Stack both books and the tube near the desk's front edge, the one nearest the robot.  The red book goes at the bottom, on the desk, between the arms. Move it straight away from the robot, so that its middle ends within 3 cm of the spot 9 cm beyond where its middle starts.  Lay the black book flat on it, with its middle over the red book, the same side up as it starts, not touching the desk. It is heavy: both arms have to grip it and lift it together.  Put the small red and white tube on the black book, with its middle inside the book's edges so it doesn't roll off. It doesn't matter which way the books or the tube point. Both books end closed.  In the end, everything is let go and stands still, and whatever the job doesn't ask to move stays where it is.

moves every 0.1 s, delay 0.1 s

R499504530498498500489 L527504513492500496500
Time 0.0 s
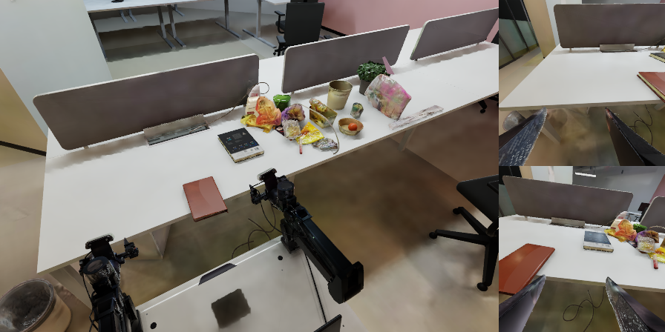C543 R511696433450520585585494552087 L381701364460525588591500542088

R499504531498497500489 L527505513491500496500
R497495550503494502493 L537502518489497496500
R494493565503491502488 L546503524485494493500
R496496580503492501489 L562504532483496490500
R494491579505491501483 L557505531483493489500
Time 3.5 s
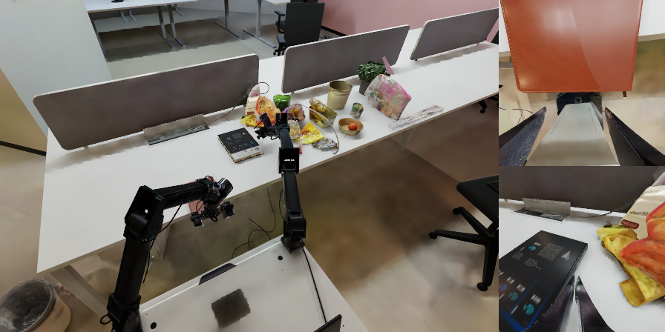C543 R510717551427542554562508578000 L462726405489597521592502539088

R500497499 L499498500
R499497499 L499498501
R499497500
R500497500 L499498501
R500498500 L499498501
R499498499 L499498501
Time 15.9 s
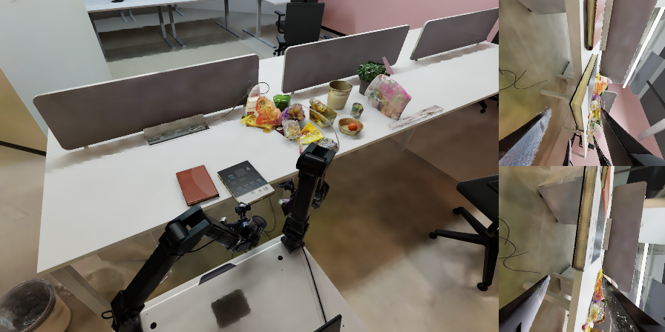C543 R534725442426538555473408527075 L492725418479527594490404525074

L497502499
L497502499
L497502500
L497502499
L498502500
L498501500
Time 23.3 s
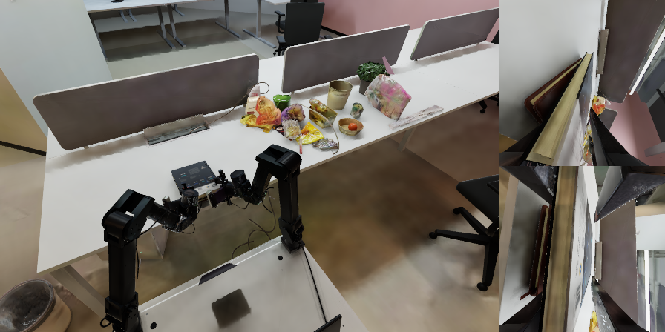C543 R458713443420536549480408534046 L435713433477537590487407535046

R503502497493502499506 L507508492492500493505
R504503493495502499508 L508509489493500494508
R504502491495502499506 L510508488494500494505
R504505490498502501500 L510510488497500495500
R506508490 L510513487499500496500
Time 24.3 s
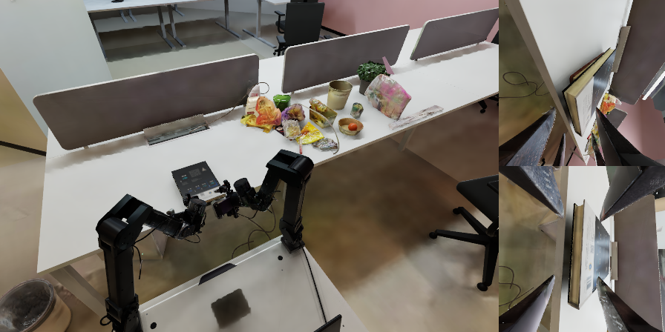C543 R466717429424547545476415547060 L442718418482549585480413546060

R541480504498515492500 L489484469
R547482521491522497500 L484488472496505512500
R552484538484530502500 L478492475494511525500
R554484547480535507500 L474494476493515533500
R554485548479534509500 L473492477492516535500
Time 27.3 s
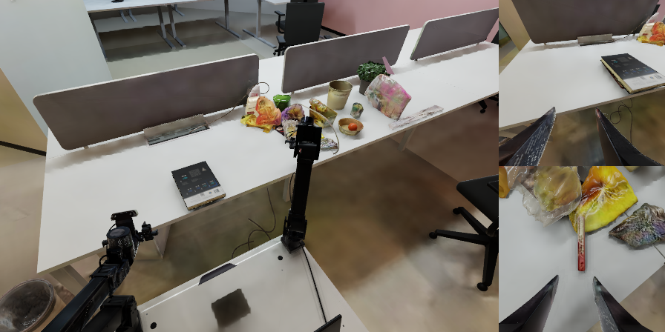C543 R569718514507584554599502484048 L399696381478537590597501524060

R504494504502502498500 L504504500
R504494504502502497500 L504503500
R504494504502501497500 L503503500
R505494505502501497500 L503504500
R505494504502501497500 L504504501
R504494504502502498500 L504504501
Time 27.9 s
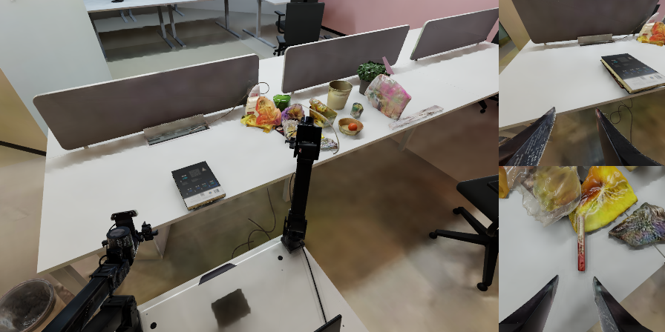C543 R569718514507584554599502484048 L399696381478537590597501524060

R504494504502502498500 L503503500
R504494504502501497500 L503502500
R505494504503501497500 L503502500
R504494504503501497500 L503503500
R504494504503502498500 L503504501
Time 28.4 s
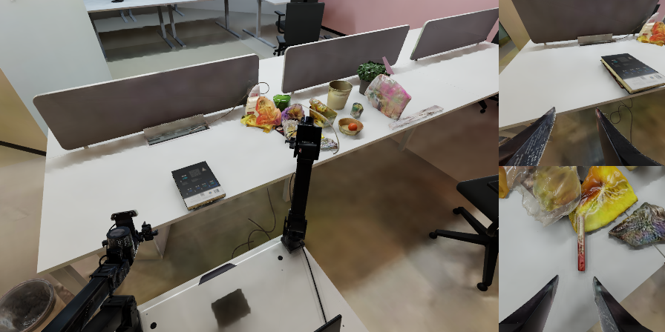C543 R569718514507584554599502484048 L399696381478537590597501524060

R505493505503502498500 L504504501
R505493505503501497500 L504503501
R504493505503501497500 L504502500
R504493505503501497500 L503502500
R505493505503501497500 L503503500
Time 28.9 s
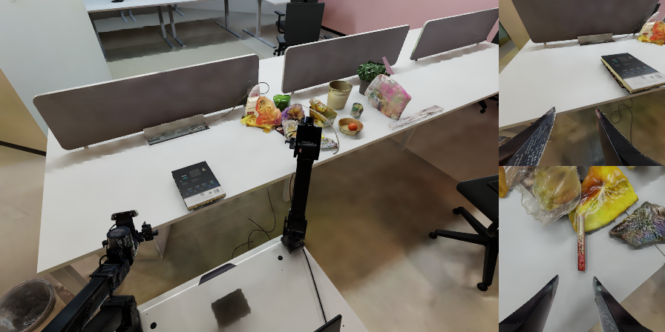C543 R569719514507584554599502484048 L399696381478537590597501524060

R505493504502501497500 L503503500
R504493505503502498500 L503503501
R507503516503500498495 L503504500
R510512528503499497495 L504503500
R510518531502497497494 L504503501
R510516529502497497500 L503504501
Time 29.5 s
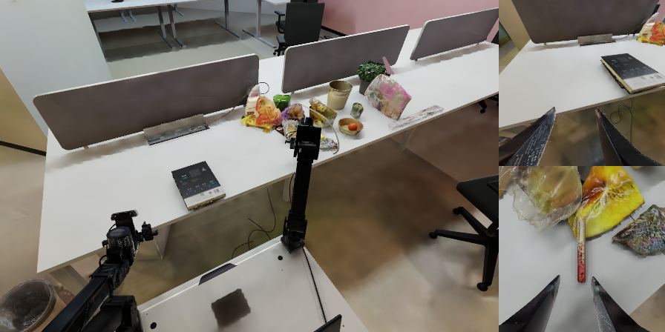C543 R570723519506584554599502485043 L399696381478537590597501524060

R508508521503499498492 L503503500
R506504514502500498494 L504502500
R504500511503500498492 L504502501
R504500508502501497495 L503503501
R504500505502501498467 L503503500
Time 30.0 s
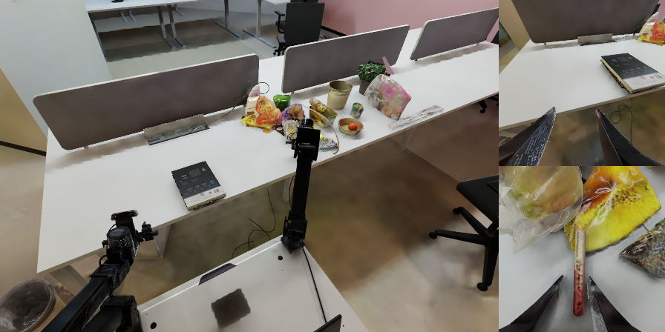C543 R571728526505583555599502488032 L399696381478537590597501524060

R504499503501501498470 L503502500
R502499502501501498483 L503503500
R502499502500501498492 L504503501
R503499502500501498492 L504503501
R503499502501501498492 L504503500
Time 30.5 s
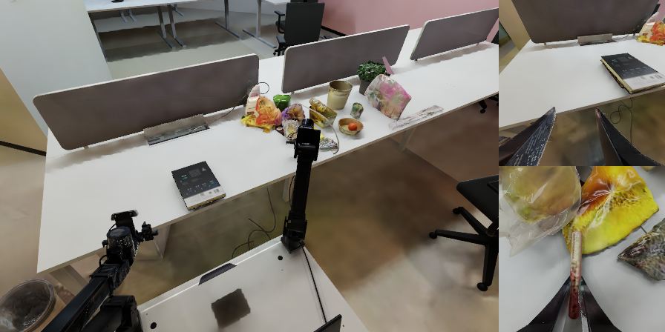C543 R572728526505583555599502488009 L399696381478537590597501524060

R501488499 L503502500
R499476497 L503503500
R497459494 L503504500
R497445496502501497492 L503504500
R500456501503501497492 L503503501
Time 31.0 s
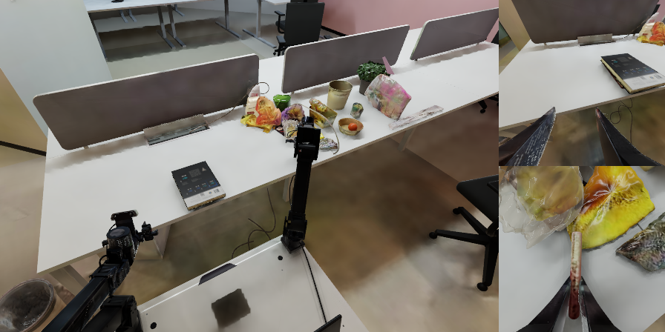C543 R570722524504585553599502488009 L399696381478537590597501524060

R502476502503501497492 L503503501
R503492501502502498492 L504503500
R504493502502502498492 L504502500
R504491504503501497492 L503503500
R504490504503501497492 L503504500
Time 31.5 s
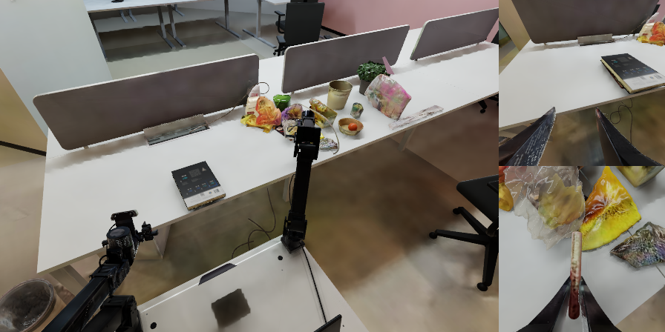C543 R570716523504584554599502489009 L399696381478537590597501524060

R504490504503501497492 L504504501
R504490504503502497492 L504503501
R504490504503502497492 L503503500
R504490504503501497492 L503502500
R504490504503501497492 L503503500
R504490504503501497492 L503503500
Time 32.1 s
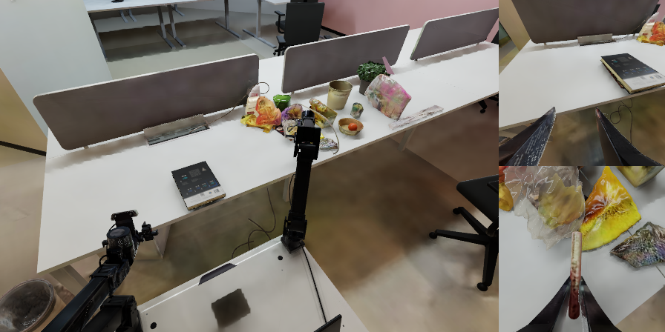C543 R570716523504584554599502488009 L399696381478537590597501524060

R504490504503501497492 L503503500
R488477491503493497492 L503504501
R472465478503484498492 L504504501
R458459473504478499492 L504503501
R454463473504476499492 L503502500
R450481471501475498492 L503502500
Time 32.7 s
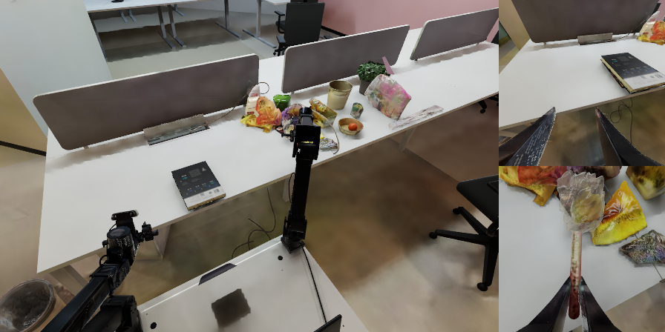C543 R559706515494583555600502507009 L399696381478538590597501523060

R445492472500474498492 L504503500
R440497472501473498492 L504503501
R438497471501472498492 L503503500
R437495471502472498492 L503503500
R436496471502473498492 L503503500
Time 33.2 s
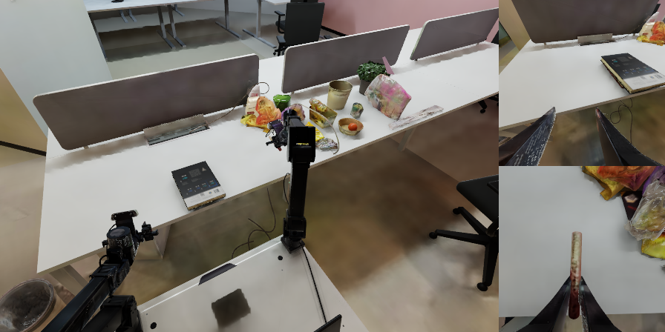C543 R532704500474584547588501547009 L399696381478537590597501524060

R435498470501473498492 L503504501
R435498470501473498492 L504503501
R435498469501473499492 L504503501
R436498468501473499492 L503502500
R436498469501473499492 L503502500
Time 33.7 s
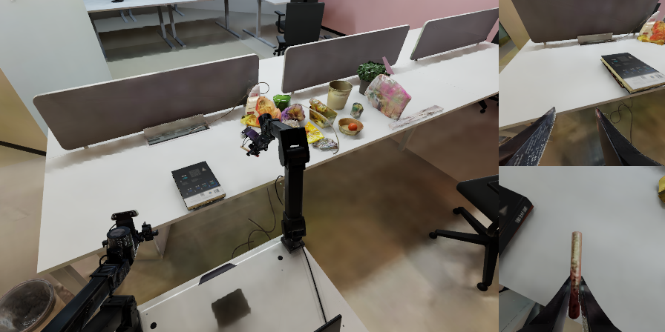C543 R501704486458585531560500580009 L399696381478538590597501523060

R437498470500473499492 L503503500
R438500472500473499492 L503503501
R440503471500473498492 L504503501
R443503471500473498492 L504503500
R444502472500473499492 L503502500
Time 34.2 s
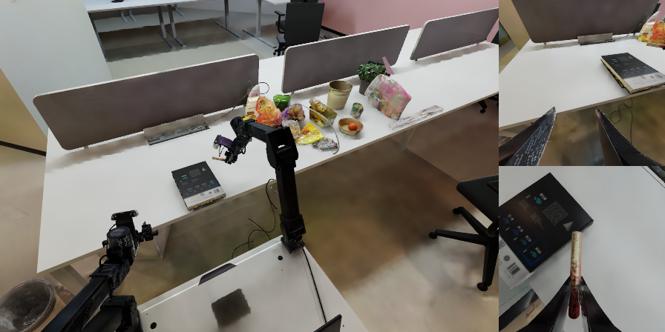C543 R471704472451586510520500598009 L399696381478538590597501524060

R448502474499473499492 L503503500
R451502474499473499492 L504504501
R461509478499480499492 L503503501
R469516482500487500492 L503503500
R476520489500491500492 L504502500
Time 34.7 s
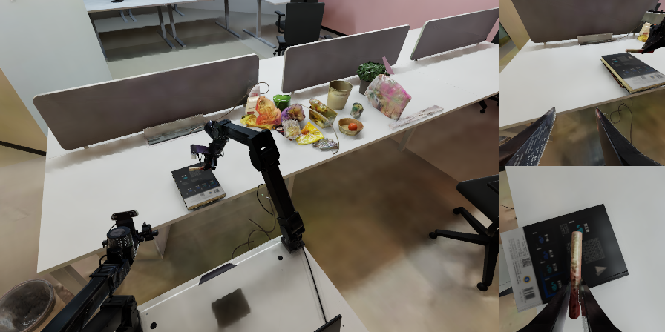C543 R448707460452587490482502598009 L399696381478538590597501524060

R477520493501492501492 L503503500
R485514496501494501492 L503503500
R492509499501497501492 L504503501
R496502502 L504504501
R497500502 L503503500
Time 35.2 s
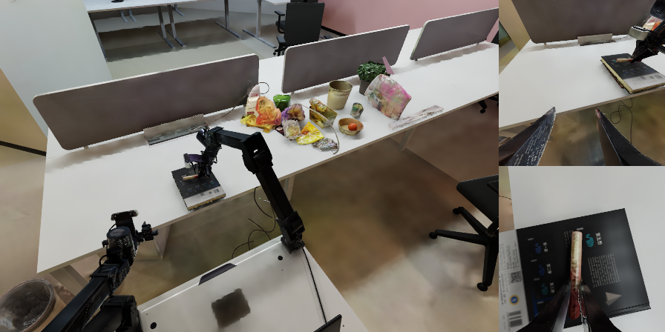C543 R442715457454587485474502597009 L399696381478537590597501524060

R498500501500500501532 L503502500
R498500501500500501532 L503503500
R499500500500500501524 L503503500
R499500501501500501505 L503503501
L504504501
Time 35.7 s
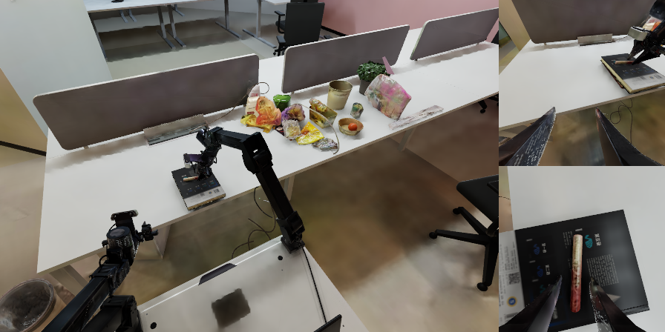C543 R441715457453587485474502596039 L399696381478537590597501524060

R499498502 L504503501
R499498501 L503502500
R503486502 L503502500
R508474504 L504503501
R512463505 L504503501
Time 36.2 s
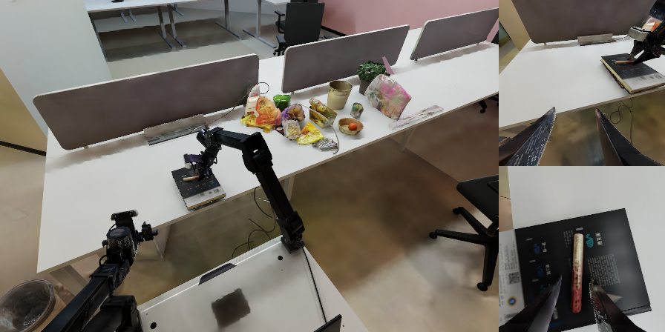C543 R442714457454587485474502596039 L399696381478537590597501524060

R516459506 L503503500
R527467502500509504507 L503502500
R536474499499519507507 L504503501
R542477500501526510511 L504503501
R544478502502528511508 L503503500
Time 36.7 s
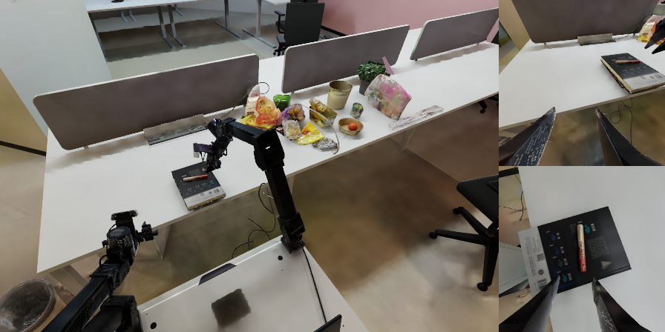C543 R455701458448585492488502599047 L399696381478538590597501524060

R549480501502528511511 L503502500
R552482499502527511507 L503503500
R531487501501517508500 L503503501
R509492504501507504500 L504503501
R497498503 L504503501
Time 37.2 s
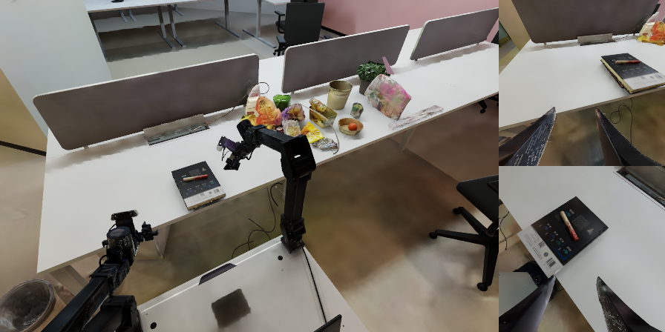C543 R476694456439578514524501597059 L399696381478537590597501524060

R498500501 L503502500
R498499501 L503502500
R498499501 L504503500
R498499501 L503503501
R498499501 L503503500
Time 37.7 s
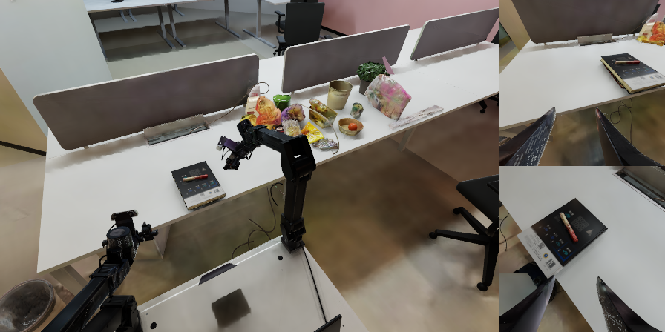C543 R476693457439578515525501597059 L399696381478537590597501524060

R498499501 L504503500
R498499501 L504503501
R499499501 L503504500
R499500501 L503503500
L503503500
L503503500
L503503500
L503503500
L503504501
L503504501
L504503501
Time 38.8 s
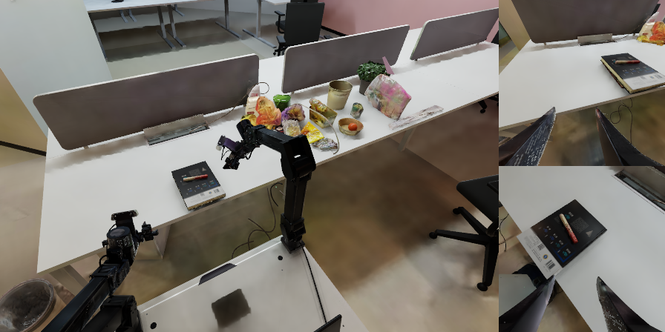C543 R475693457438577515525501597059 L399696381478538590597501523060

L504502500
L503502500
L503502500
L503503501
L503503501
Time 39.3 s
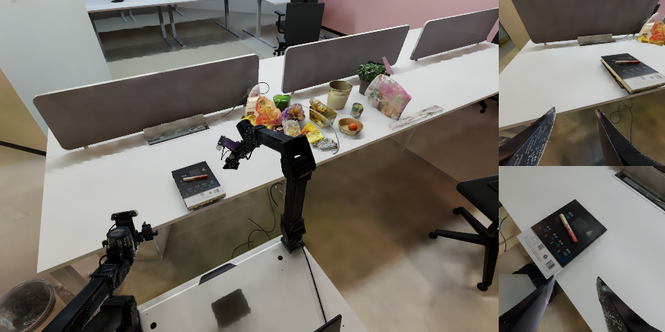C543 R475693457438577515525501597059 L399696381478537590597501523060

L503503500
L504502500
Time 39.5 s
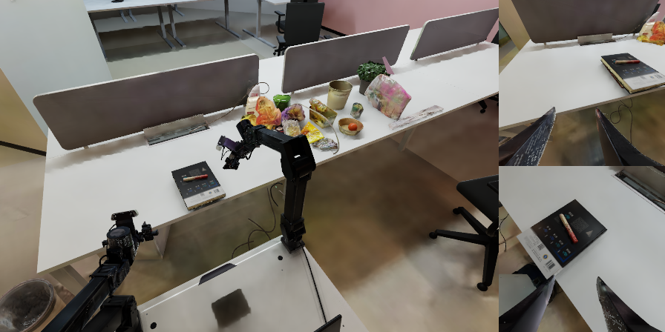C543 R475693457438577515525501597059 L399696381478537590597501523060

done
